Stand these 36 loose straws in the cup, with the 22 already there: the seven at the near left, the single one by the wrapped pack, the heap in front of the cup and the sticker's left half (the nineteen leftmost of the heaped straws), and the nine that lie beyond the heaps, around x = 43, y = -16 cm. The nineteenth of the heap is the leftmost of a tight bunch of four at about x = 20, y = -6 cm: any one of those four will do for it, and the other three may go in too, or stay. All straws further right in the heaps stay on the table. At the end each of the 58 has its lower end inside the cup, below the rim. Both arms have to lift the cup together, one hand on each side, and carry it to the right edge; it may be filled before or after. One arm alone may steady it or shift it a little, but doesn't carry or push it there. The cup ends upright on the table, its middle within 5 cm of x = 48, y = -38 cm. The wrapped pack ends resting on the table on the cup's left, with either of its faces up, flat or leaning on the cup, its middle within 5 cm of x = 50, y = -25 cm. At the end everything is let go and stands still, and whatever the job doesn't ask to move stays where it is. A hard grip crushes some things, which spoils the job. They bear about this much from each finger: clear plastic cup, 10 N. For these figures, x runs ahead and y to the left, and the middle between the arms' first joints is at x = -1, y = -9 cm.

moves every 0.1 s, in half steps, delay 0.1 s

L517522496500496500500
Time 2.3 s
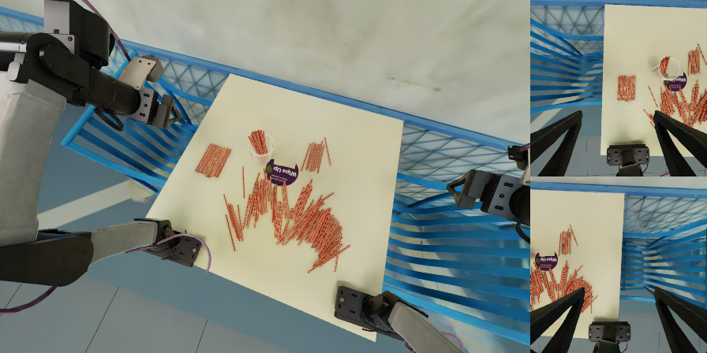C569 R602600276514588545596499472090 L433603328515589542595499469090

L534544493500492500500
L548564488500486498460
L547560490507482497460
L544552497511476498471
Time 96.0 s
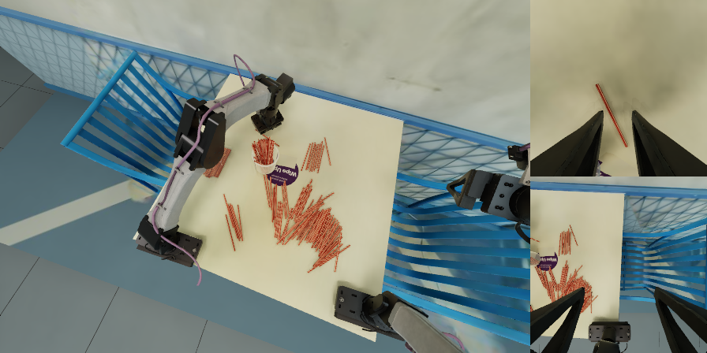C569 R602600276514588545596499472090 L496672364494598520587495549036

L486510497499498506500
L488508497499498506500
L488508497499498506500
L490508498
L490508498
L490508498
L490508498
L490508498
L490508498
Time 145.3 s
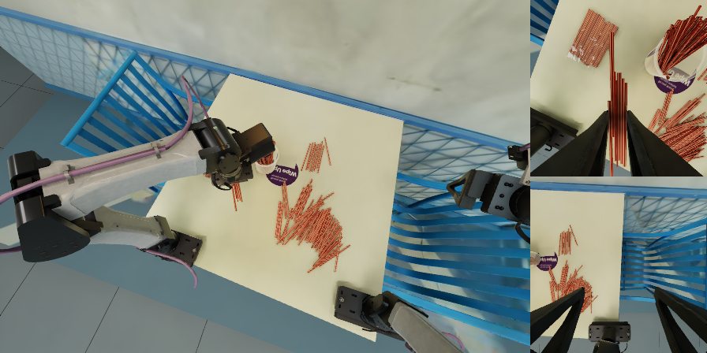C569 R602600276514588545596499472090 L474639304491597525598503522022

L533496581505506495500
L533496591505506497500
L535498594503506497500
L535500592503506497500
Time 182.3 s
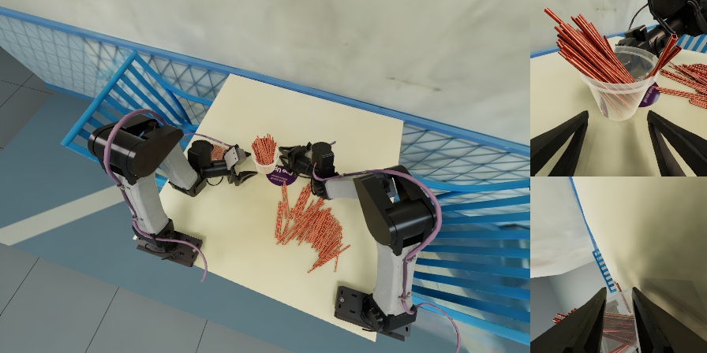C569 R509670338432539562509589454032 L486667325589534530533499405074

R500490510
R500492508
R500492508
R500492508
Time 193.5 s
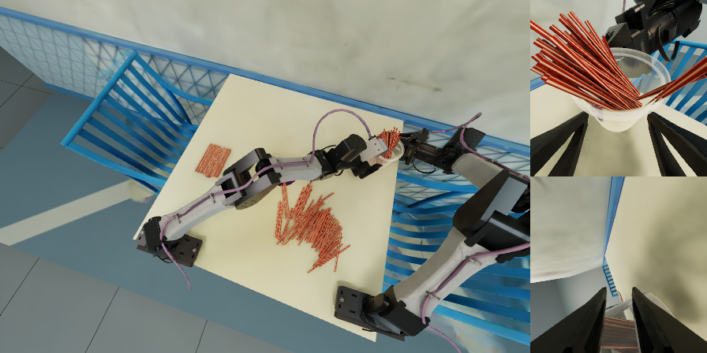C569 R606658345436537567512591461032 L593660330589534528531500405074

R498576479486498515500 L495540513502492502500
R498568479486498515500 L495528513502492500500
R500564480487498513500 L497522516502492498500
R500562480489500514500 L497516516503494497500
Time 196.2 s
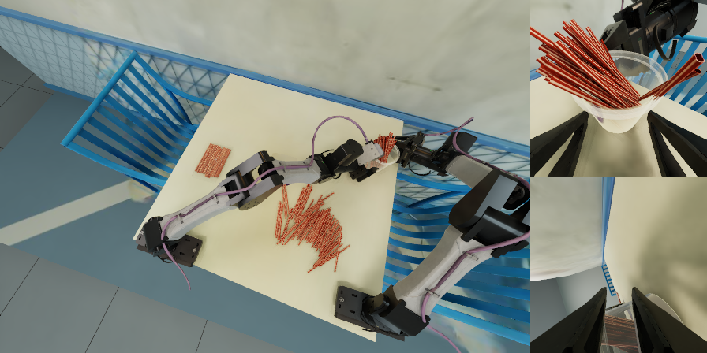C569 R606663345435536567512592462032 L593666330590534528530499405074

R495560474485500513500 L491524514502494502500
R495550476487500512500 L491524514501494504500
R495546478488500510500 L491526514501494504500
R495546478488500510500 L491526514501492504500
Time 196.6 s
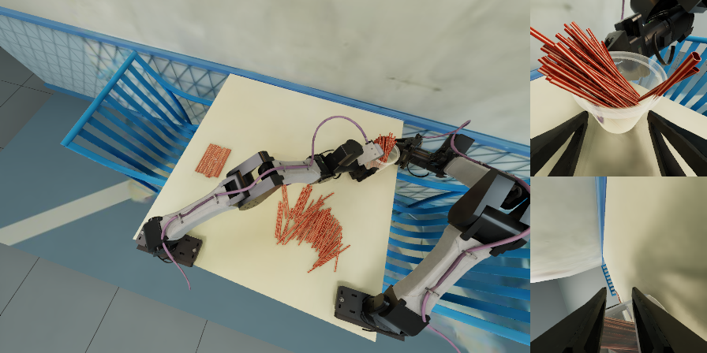C569 R606665345434536566511591461032 L593666330590534528530499405074

R495546478488500510500 L491526514501492504500
R519534488488500510500 L468520507501494504500
R546520498488500510500 L445514498501494504500
R561494503490500508500 L435494496501494504500
R565462504492502507500 L445450500502492502500
R561440495490502506500 L455396509503492497500
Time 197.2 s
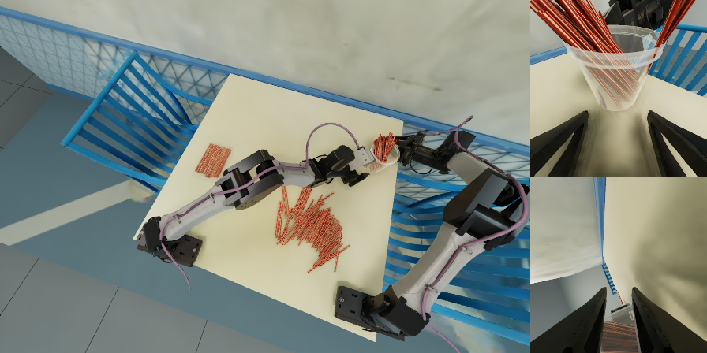C569 R610664348432536564510591460032 L587671327588538528530499405074

R551436491490502506500 L453376510503492497500
R536458487488502510500 L433402508500488502500
R525478481483502511500 L413440505496484509500
R519504480483502511500 L421492505493484515500
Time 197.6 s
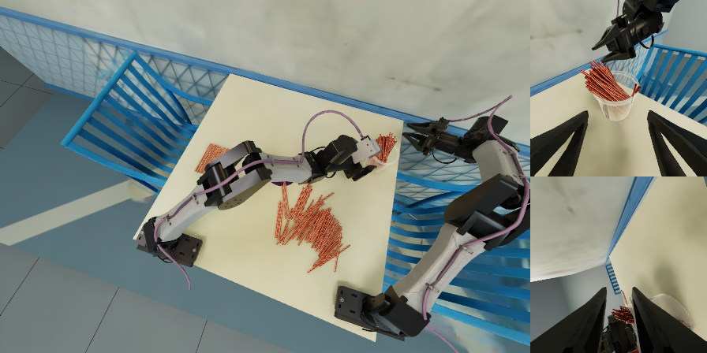C569 R618649351433535566511592462032 L582650324591531529531499405074

R517520479484502509500 L412522509490480518500
R515528479486502509500 L401534513487476520500
R516528483490504508500 L384536514487474522500
R516526485492504507500 L382518517488472518495
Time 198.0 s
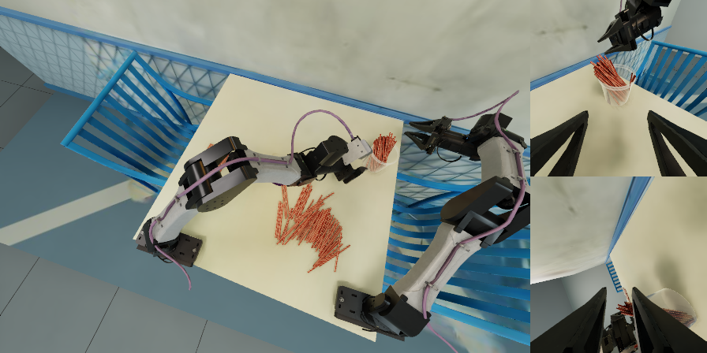C569 R618648350432536563509591459032 L572650321588537531534497406074

R517522487493504505500 L383508521490470516495
R519518488495504503500 L381510519491470514500
R519518490495504503500 L380518517490470516500
R519516490495504503500 L377526512490470518500
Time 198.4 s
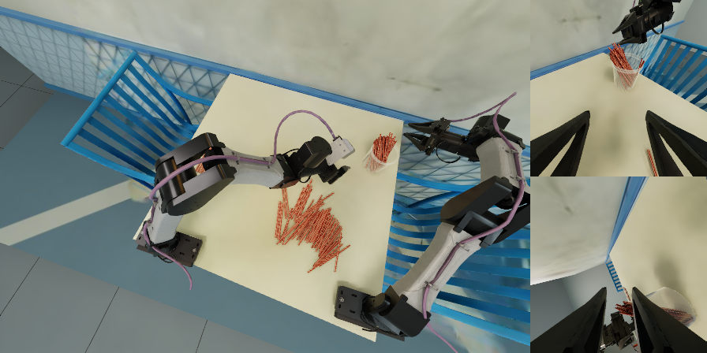C569 R618649349431536563509590458032 L556649321582543537543494410070

R519518490495504503500 L377528512488470518500
R519516490495504503500 L375528511487470520495
R519516490495504503500 L373530511487470520495
R519516490495504503500 L369534508487470522500
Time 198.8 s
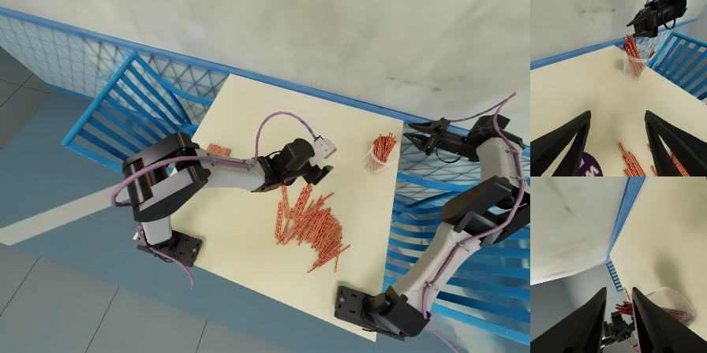C569 R618649349431536563508590458032 L542648320578547543552492415066

R519516490495504503500 L366540503487472524500
R519516490496504501500 L367544502484472525500
R518516492 L365546501484472527500
R511514494 L365548499484472527500
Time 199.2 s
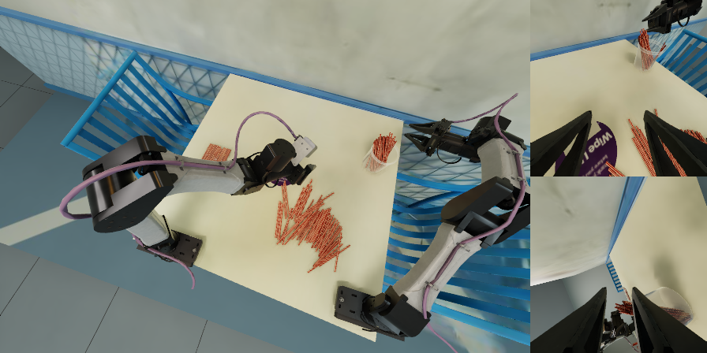C569 R619649349432536564508590457032 L529647320573550547558491419065

R507512497 L362550496483472529500
R504510499 L360552494483472529500
R504510499 L360554494483472529495
R502508498 L359556492483472529495
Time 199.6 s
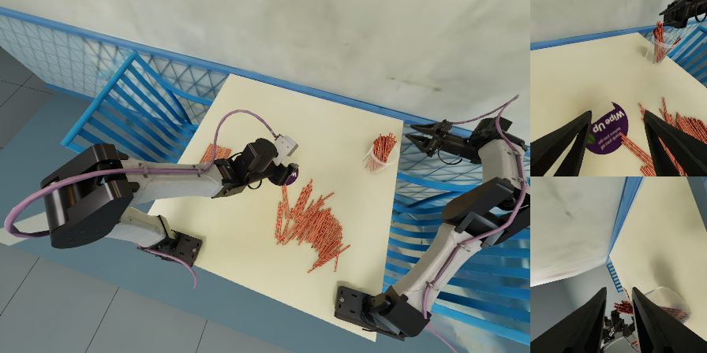C569 R620650348432536564508590457032 L514646319566556550566490425064

R502510498 L359558490481472531500
R502510498 L358558485481472531500
R503510497 L358558483481472531500
R503510497 L357562481479472530500
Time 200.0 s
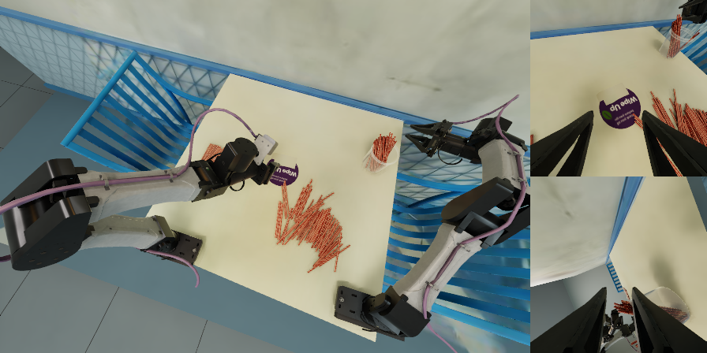C569 R620650348432536564508590457032 L500646319559560554573489432061

R503510497 L355564479479474532495
R503510497 L356564477477474532495
R503510497 L357564473477476532500
R503510497 L360566467475478531500
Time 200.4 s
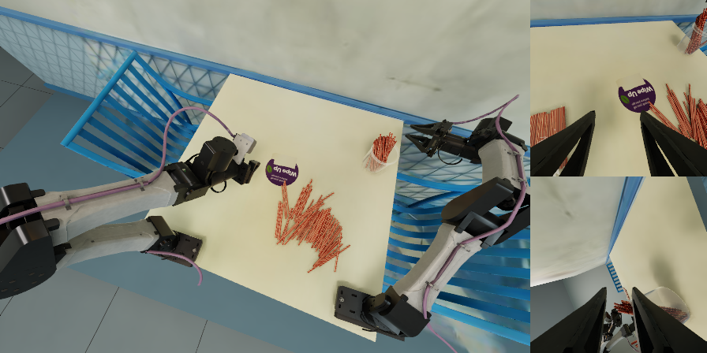C569 R620650348432536564508590457032 L482646319549565558582490443056

R503510497 L363568464474480533500
R503510497 L366570458472482533500
R503510497 L366570456472484533500
R503510497 L367570452470484532500
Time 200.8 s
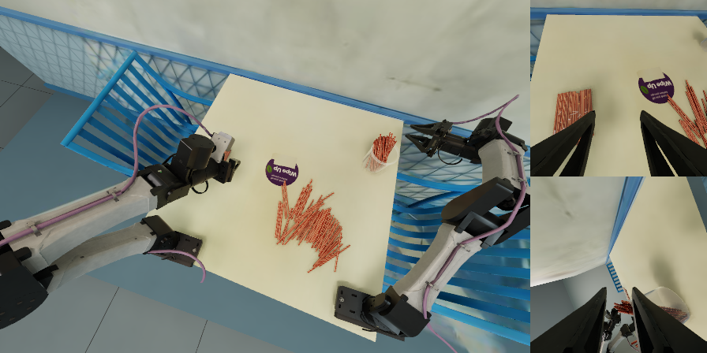C569 R620650348432536564508590457032 L468647319540569560587492452056

R503510497 L372570449471486530500
R503510497 L381582447469488530495
R503510497 L387592445467490528495
R503510497 L412592444468494524500
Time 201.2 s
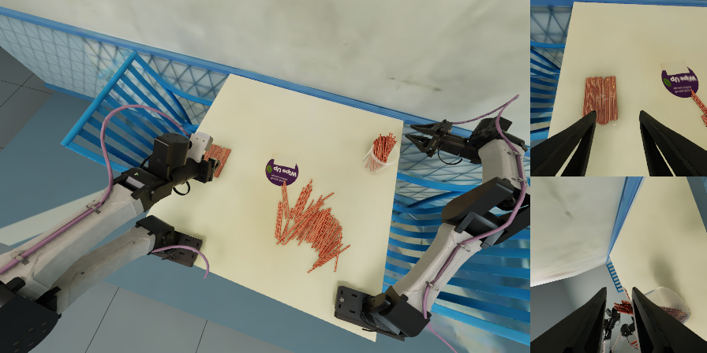C569 R620650348432536564508590457032 L449650319527575561593496463052

R503510497 L436594447473498521500
R503510497 L455590451476500515500
R503510497 L462588457479500514500
R503510497 L465578466483498513500
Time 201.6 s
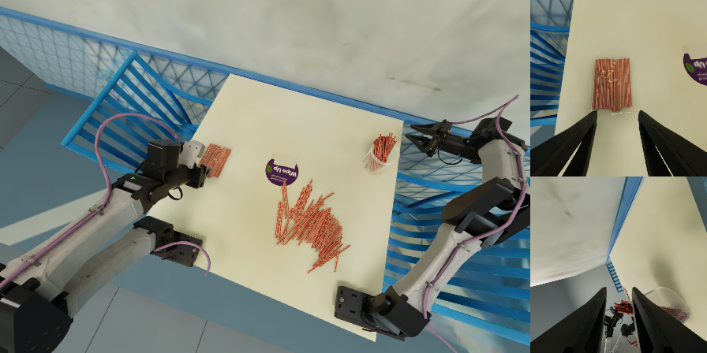C569 R620650348432536564508590457032 L443657316523579557594498465052

R502508498 L472564469485498511500
R502508498 L476558470488500510500
R502508498 L478556471488498510500
R502506498 L478558469486498509500
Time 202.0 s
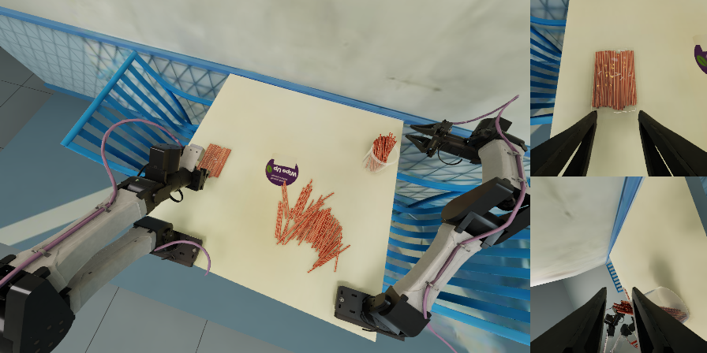C569 R620650348432536564508590457032 L442662316523580556594498465052

R502506498 L478560469486498509500
R502506498 L478558469486498509500
R502506498 L479558467486498509500
R502506500 L477552466486498509500
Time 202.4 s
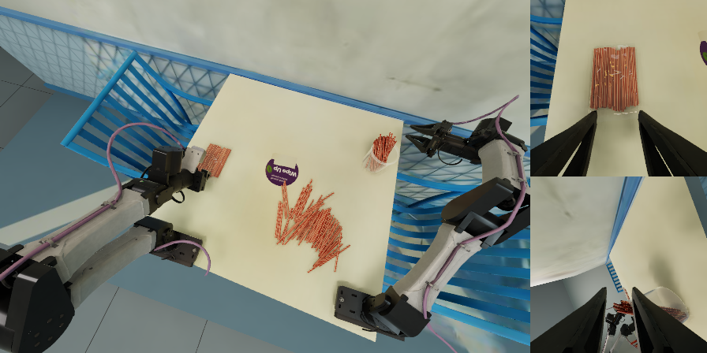C569 R620650348432536564508590457032 L442665316523580556593499464052

R502506500 L477546466486498509500
R502506500 L477540466486498509500
L477542464484496509500
L478544462484496509500
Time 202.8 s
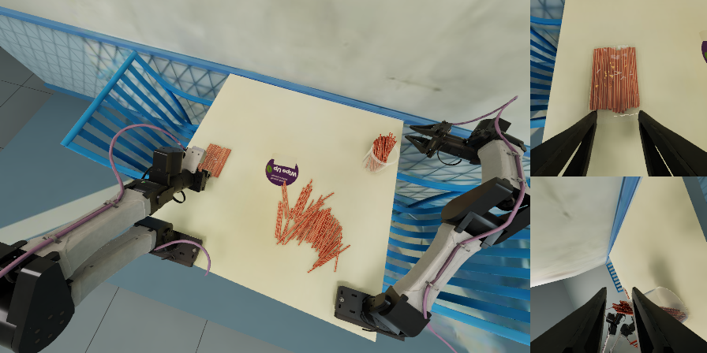C569 R620651348432536564507590457032 L442665316523579557593499464052

L478544462482496508500
L476544460482496508500
L476544460481496510500
L476544460481496510500
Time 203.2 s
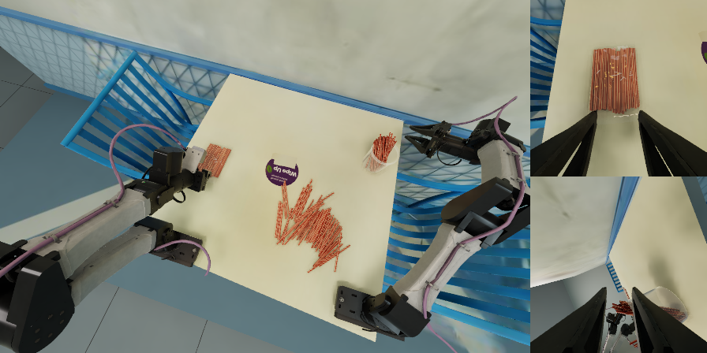C569 R620651348432536563507590456032 L442665317523579557593499464052

L476544460481496510500
L476544460481496510500
L476544460481496510500
L476544462481496510500
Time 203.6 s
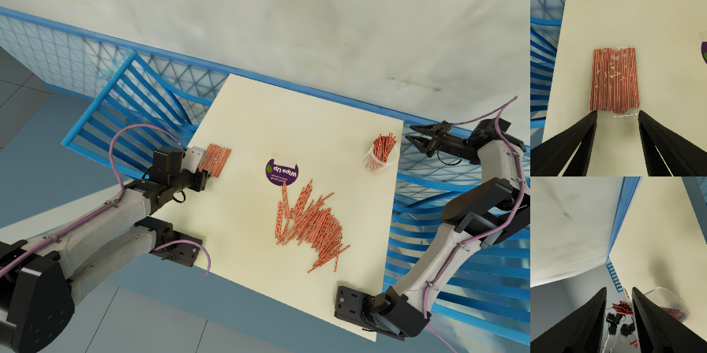C569 R620651348432536564507590457032 L442665317523579557593499464052

L474544461481496510500
L476544462482496508500
L476542462484496509500
L476542462484496509500
L476542460483496511500
L476542460483496511500
L476542460483496511500
L474542461483496511500
L474542461483496511500
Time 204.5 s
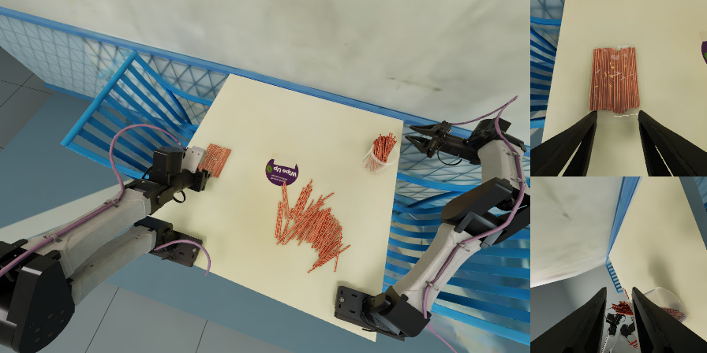C569 R620651348432537564508590456032 L442666316523579557593499464052

L479538465484496509500
L480532471486496507500
L480530471486496507500
L478534471484498509500
L476538468481498510500
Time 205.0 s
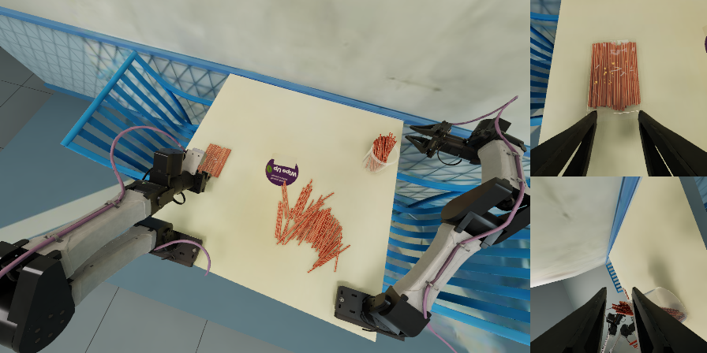C569 R620651348432537564508590456032 L442667315523580556593498464052

L474540468479498512500
L477540466477498511500
L478540469479498510500
L481540473484498509500
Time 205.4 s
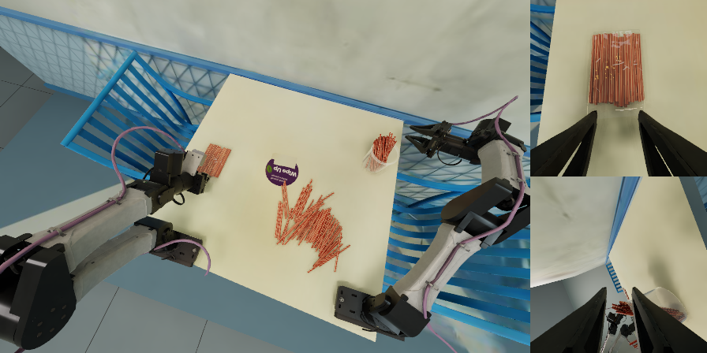C569 R620651348432537564508590456032 L440670314520583552594499465052

L482534478486498507500
L484534480490500506500
L484536478490498506500
L487536477490500506500
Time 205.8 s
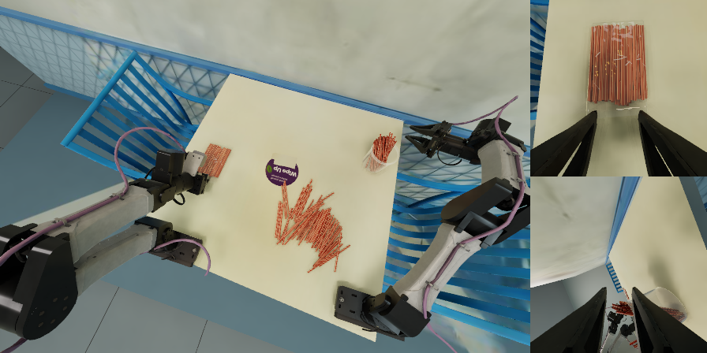C569 R620651348432537564508590456032 L440672314520584551594499465052

L487538475490500506500
L487538477490500506500
L487538477490500506500
L487538477490500506500
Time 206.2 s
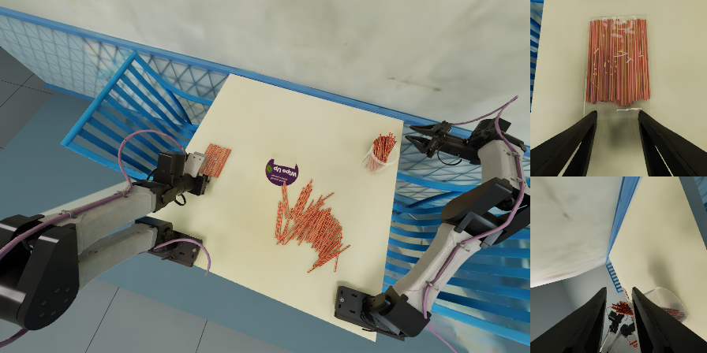C569 R620651348432537564508590456032 L440674314520584550594499465052

L487538477491500504500
L487534477491498504500
L487536475491498504500
L488538473490498506500
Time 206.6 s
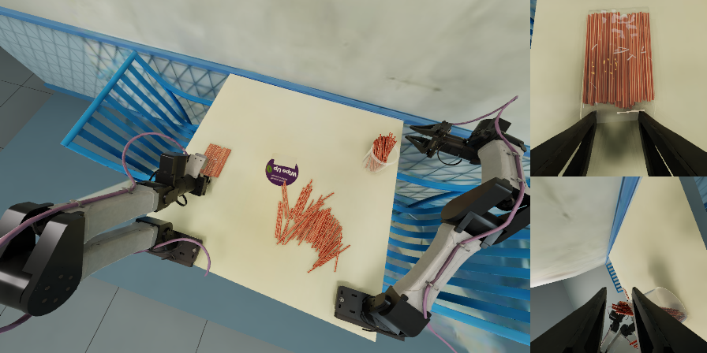C569 R620651348432537564508590456032 L440676315520584551594499465052

L486540470489498506500
L483546464486498507500
L500500500500500500500
L500500500500500500500
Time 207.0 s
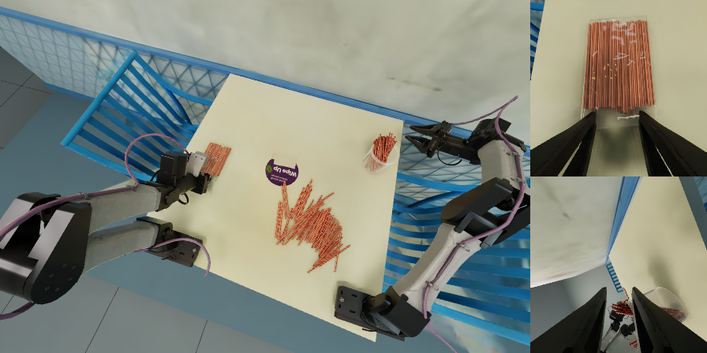C569 R620651348432537564508590456032 L440676317520581555594500465052

L499502496
L497506493
L496508491
L496508491494498501500
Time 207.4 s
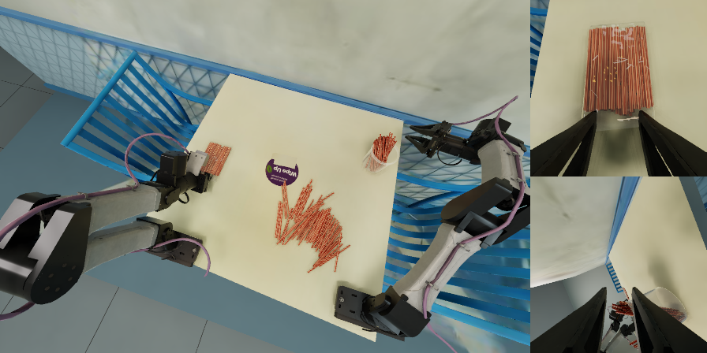C569 R620651348432537564508590456032 L441675318521580556593500464052

L494508490494498501500
L497512493489498504500
L499518496485498505500
L500520508491506502500
L495522515498514500500
L495522521505524495500
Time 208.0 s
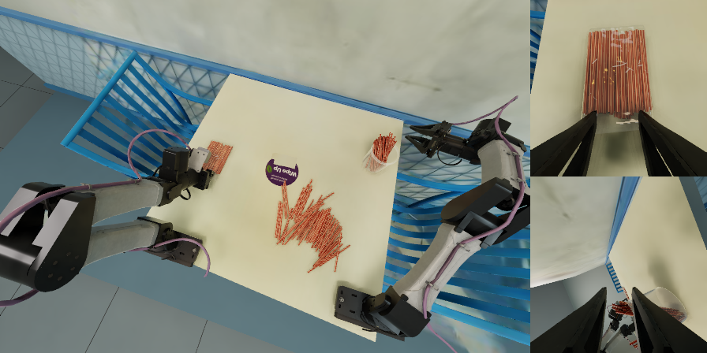C569 R620651348432537564508590456032 L442675322524579556592499462052

L498520528512532492500
L505518534510542494500
L513516536508548493500
L522514540503554497500
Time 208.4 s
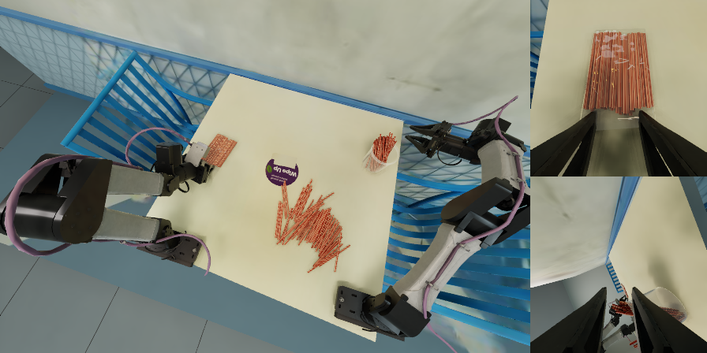C569 R620651348432537564508590456032 L442676330534574558587498451052

L528516539498560498500
L535518534494562499500
L537520527490562500500
L542526515486560499500
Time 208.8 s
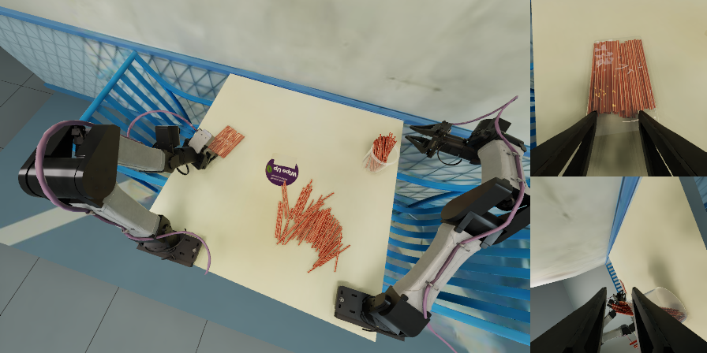C569 R620651348432537564508590456032 L446674345551570551569502428052

L543530507484560499500
L547532500480560500500
L548532494480560500500
L556532486478560499500
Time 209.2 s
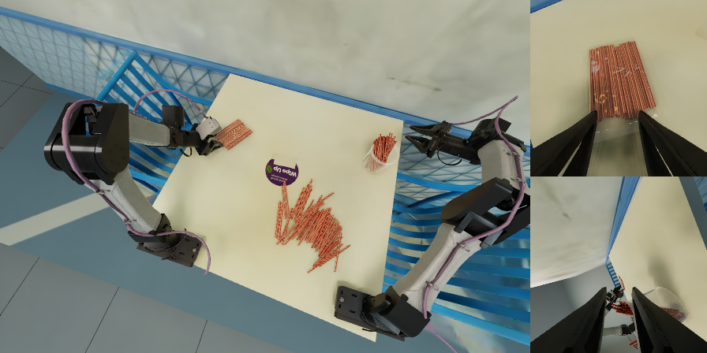C569 R620651348432537564508590456032 L452674356562570537547505412052

L560534480476560499500
L561532474476560499500
L560532470474558498500
L561534462473558500500
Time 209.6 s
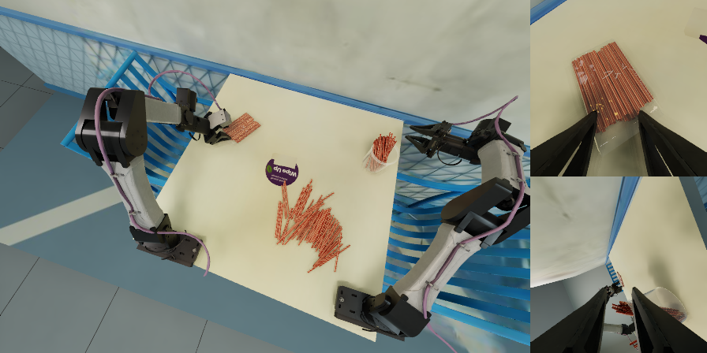C569 R620651348432537564508590456032 L463674364569570519520507402052

L565534457471558500500
L573534446471550502500
L578532435469542501500
L561532429467530503500
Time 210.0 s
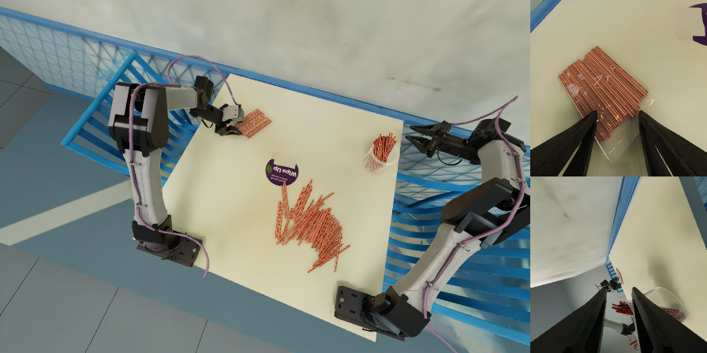C569 R620651348432537564508590456032 L474674368571571504496509401052

L561532429467518503500
L560534433469508503500
L557532437471502504500
L568532443472498504500
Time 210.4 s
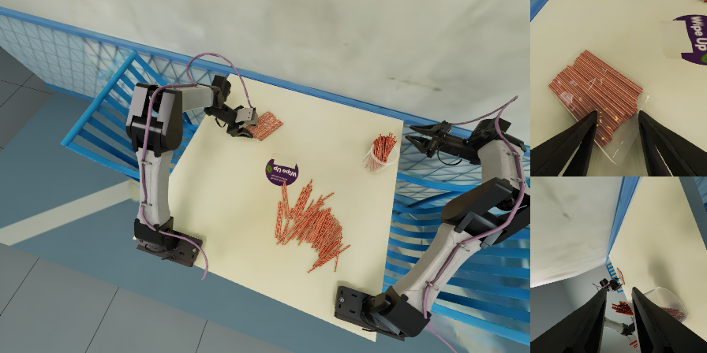C569 R620651348432537564508590456032 L488674363571571494484507402052

L570534450474496505500
L559536456474494505500
L558538461476494507500
L559538466478492507500
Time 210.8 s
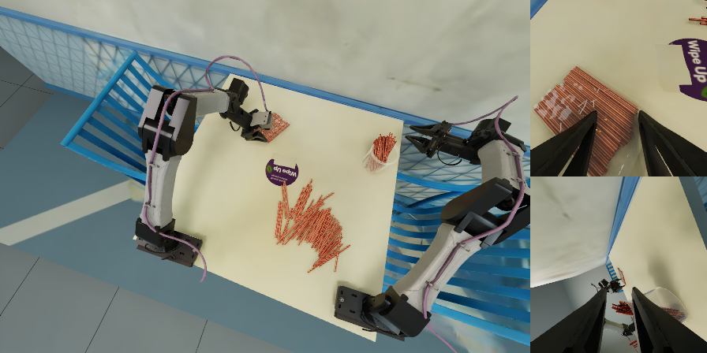C569 R620651348432537564508590456032 L502674359571569490483504402052

L554538469479492510500
L560538468479492510500
L564538471481492510500
L555540473481492510500
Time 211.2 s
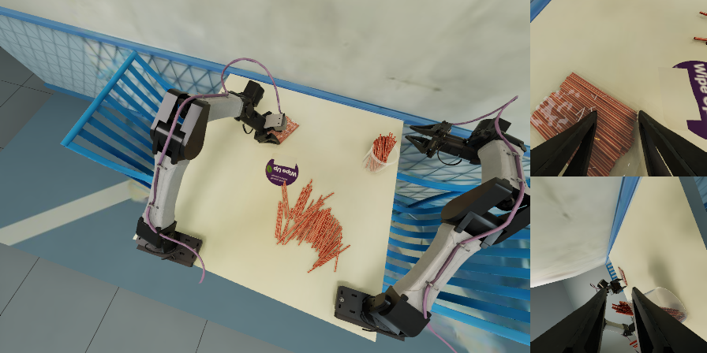C569 R620651348432537564508590456032 L513674357572569490483503402052

L555540473481492512500
L557540474483492513500
L552540479483492513500
L554538477485494513500
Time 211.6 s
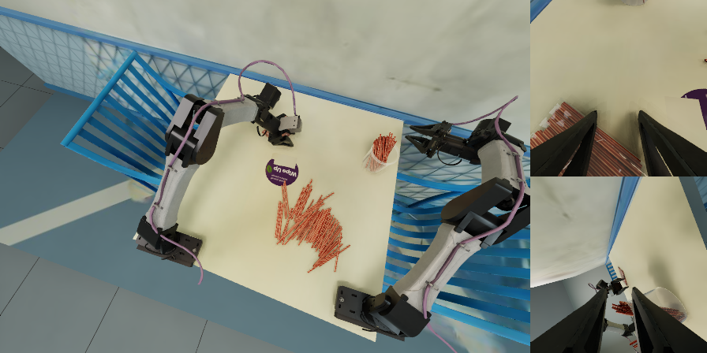C569 R620651348432537564508590456032 L528674354572568489483502401052

L558538478485494513500
L541540480485492513500
L534544477482492515500
L526546477482492515500
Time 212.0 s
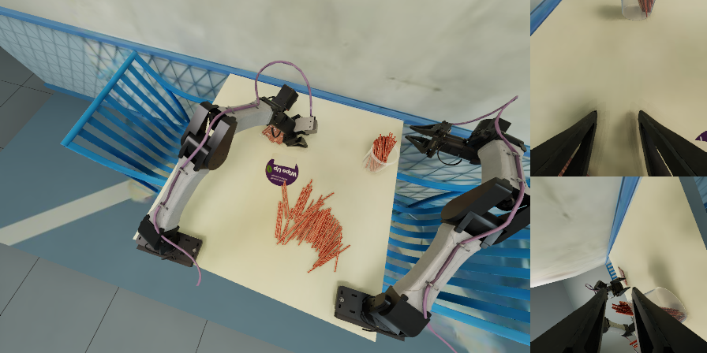C569 R620651348432537564508590456032 L539674353573568489483503401052

L522546484484492515500
L516546481484494515500
L510546482484494517500
L502546482484496517500
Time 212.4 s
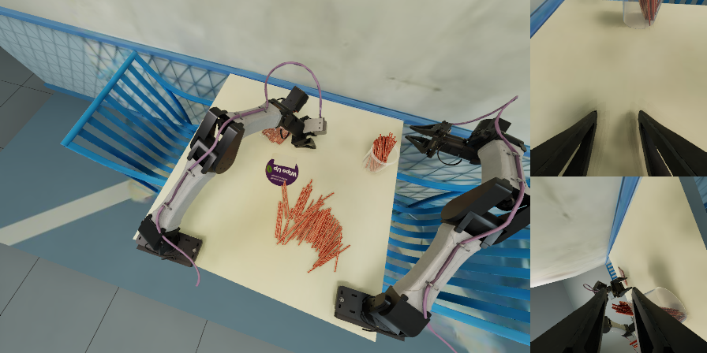C569 R620651348432537564508590456032 L547674352573567490484503401052

L496548483484496517500
L487550483484496517500
L488550481484496517500
L492550482484496515500
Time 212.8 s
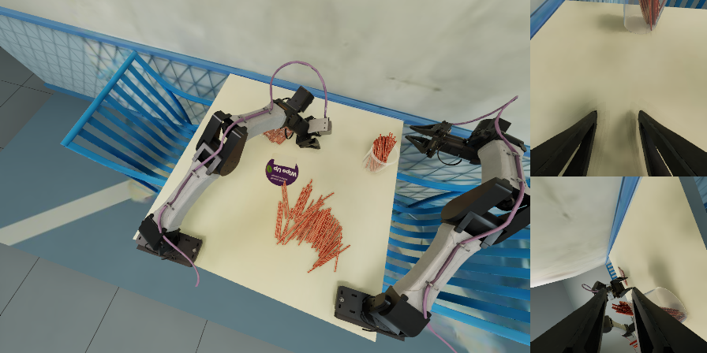C569 R620651348432537564508590456032 L550674352573568489484502401052

L494548482486496515500
L494548482486496515500
L487548483486496515500
L483546486486496515500
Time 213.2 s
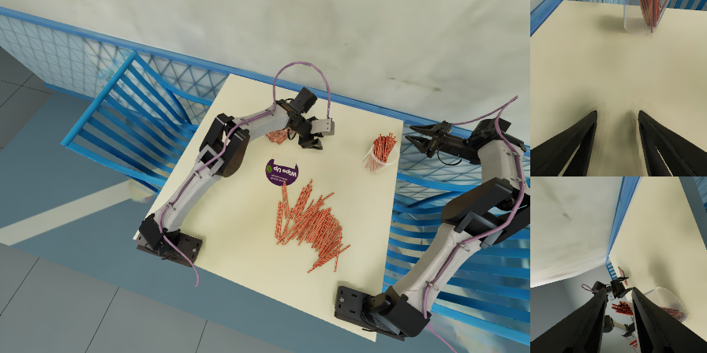C569 R620651348432537564508590456032 L553674351573568489484501401052

L476548487486496515500
L476548489486496515500
L476548489487496513500
L478548489489496514500
